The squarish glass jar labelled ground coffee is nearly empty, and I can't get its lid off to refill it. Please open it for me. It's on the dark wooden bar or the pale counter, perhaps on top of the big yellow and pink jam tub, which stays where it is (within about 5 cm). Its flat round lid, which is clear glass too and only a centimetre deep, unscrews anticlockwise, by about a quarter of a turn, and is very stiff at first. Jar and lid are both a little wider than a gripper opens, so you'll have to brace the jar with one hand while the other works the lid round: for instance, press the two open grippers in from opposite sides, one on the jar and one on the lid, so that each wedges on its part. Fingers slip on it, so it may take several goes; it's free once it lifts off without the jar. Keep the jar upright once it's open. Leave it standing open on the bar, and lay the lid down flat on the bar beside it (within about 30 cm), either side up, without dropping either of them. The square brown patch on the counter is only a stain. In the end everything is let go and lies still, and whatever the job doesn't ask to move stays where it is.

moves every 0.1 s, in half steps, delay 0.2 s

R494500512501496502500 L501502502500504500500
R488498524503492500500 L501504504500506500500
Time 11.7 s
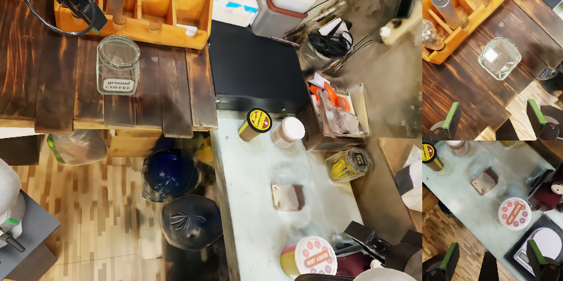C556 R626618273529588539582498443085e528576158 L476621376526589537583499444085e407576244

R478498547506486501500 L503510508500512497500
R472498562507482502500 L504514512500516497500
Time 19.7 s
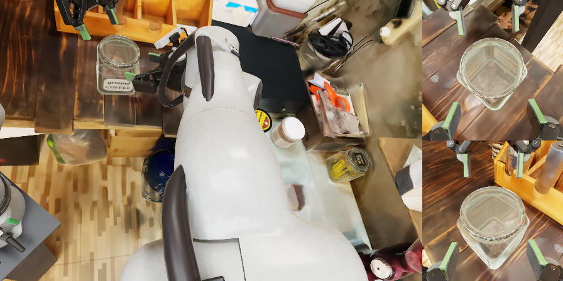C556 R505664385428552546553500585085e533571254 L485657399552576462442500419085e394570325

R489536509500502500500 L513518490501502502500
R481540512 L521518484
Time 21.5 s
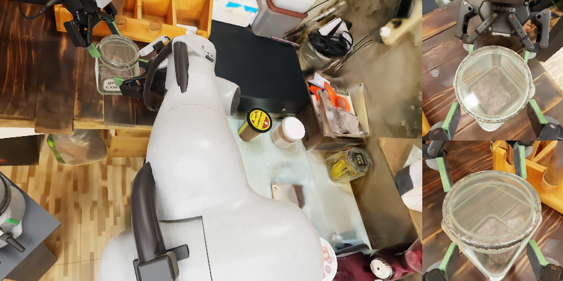C556 R500672389430553548556500583086e529577258 L489661394560577478466500406086e391567314

R483498491498522501500 L507500482501470504500
R485498491500524500500 L508500484499470506500
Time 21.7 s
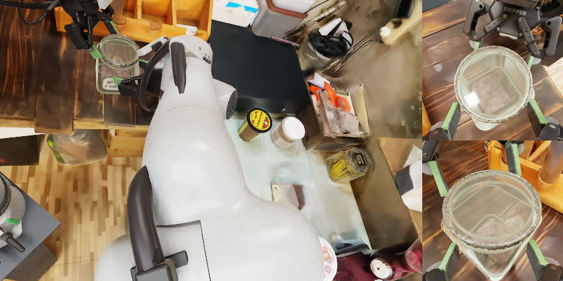C556 R500672388434553553562500579086e528576256 L489661394561578485476500403086e391566310

R485498491500522500500 L506502485499468506500
R485498491501522502500 L505502484501470507500
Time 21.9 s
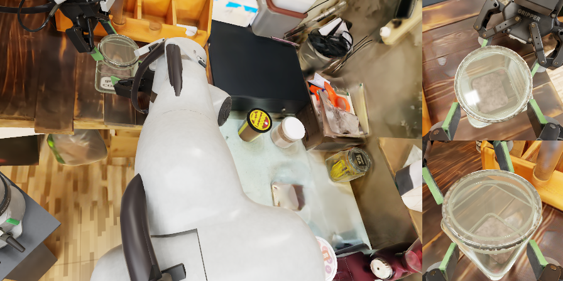C556 R499672388439554558569500572086e527575254 L489661393561579493488500401086e391565305

R485498491501522502500 L506502485501468507500
R485498491501524502500 L503504485498468504500
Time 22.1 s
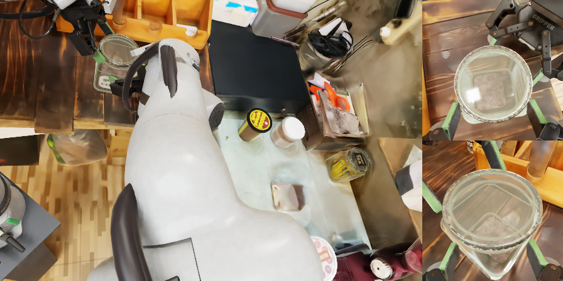C556 R499673388444553563575500566086e526574252 L489661393559581500499500400086e392564300

R487498493500524500500 L505504486500468503500
R488498494500524500500 L506504488500468500500
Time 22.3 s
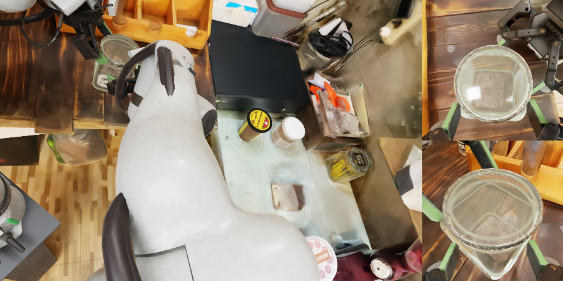C556 R499673387450553568581500559086e524574251 L489661392557582506511500401085e394562296

R489498496500524500500 L506502488500468500500
R489498496502518499500 L504502489500476500500
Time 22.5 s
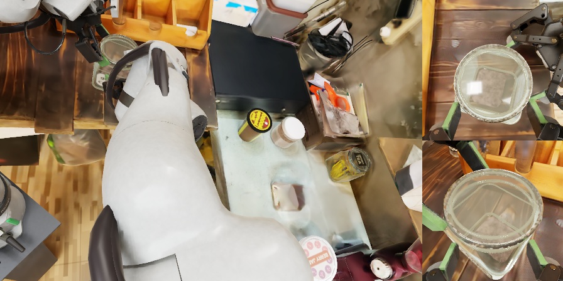C556 R498672387456553572586501551085e523574249 L489661391556582513523500403085e395562292

R490498497502514499500 L503502490500482500500
R492498499500506500500 L505502494500490500500
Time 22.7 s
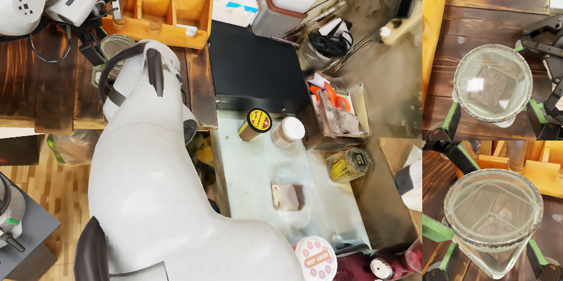C556 R498673386462553576590500545085e521575248 L489661390554582519532501405085e397561289

R494498499 L505502496
R494498499 L502504496
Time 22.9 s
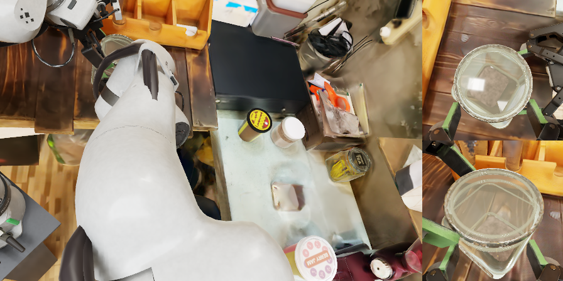C556 R498673386465553577591500541085e520575248 L489661390554582521536501407085e398560288

R494498499 L502504496
R494498499 L502504496
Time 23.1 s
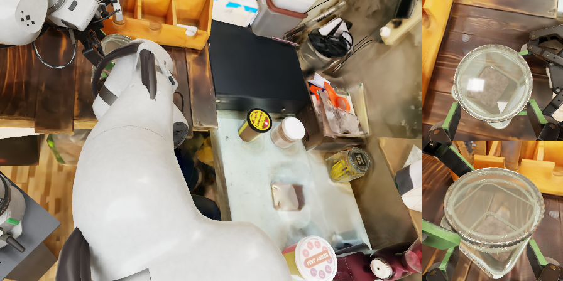C556 R498673386465553577591500542085e519575248 L489661390554582522536501407085e398560288

R493498498 L502504496
R493498498 L502504496
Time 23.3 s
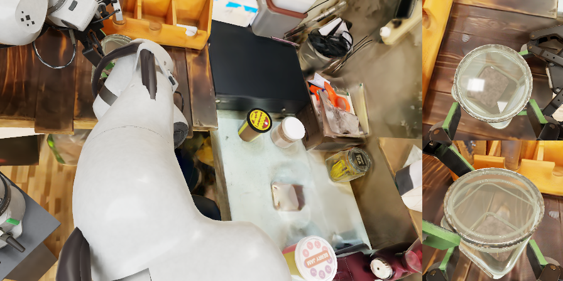C556 R498673386465554577591500542085e519575248 L489661390554582521536501407085e398560288

R494498499 L503504498
R494498499 L503502498
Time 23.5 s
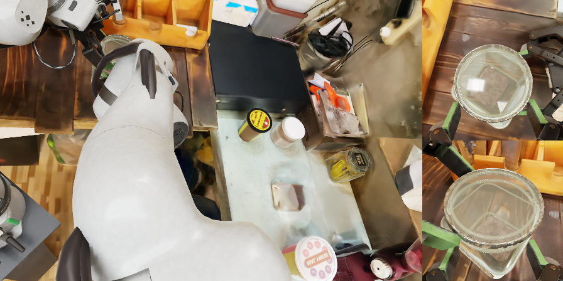C556 R498673386465554577591500542085e519575248 L489661390554582521536501407085e398560288

R494498499 L503502498
R494498499 L503502498
R494498499 L503502498
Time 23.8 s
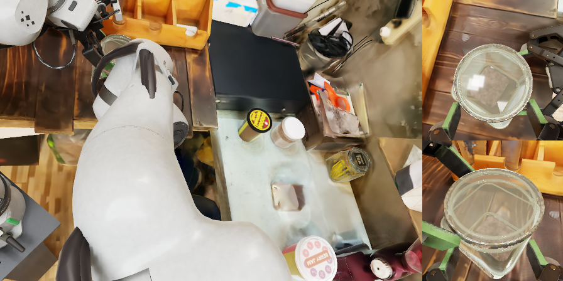C556 R498673386465554577591500542085e519575248 L489661390554582521536501407085e398560288

R494498499 L503502498
R498498494 L498502497
R503498488 L491502495
R510496480 L485502494499506498500
R520494477499496498500 L479498496499510498500
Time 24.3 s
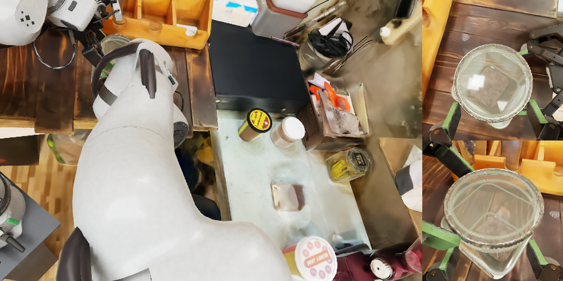C556 R497672386464554576591500542085e520575247 L488661389553582521536501407085e398561287

R525490486495492496500 L482498506500522497500
R524488494492488496500 L485498514502530496500
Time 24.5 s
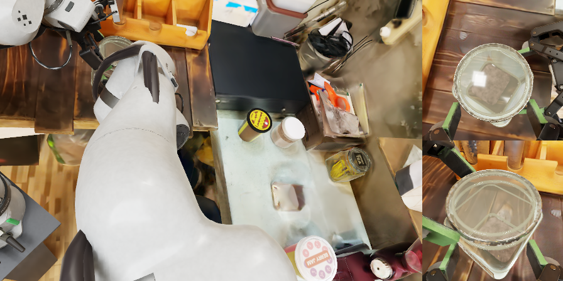C556 R498672383463554576590500544085e521573246 L487661388555582519533500405085e396561287

R517486499491486495500 L493500518501534494500
R515490496491484495500 L495498519501536494500
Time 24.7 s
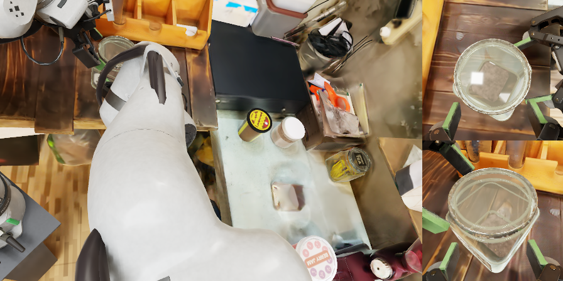C556 R499670383460556573588500548085e524571246 L486661389557581513522501402085e393563289

R516490498491486495500 L493498518499536496500
R520488500491486495500 L495498519498534494500
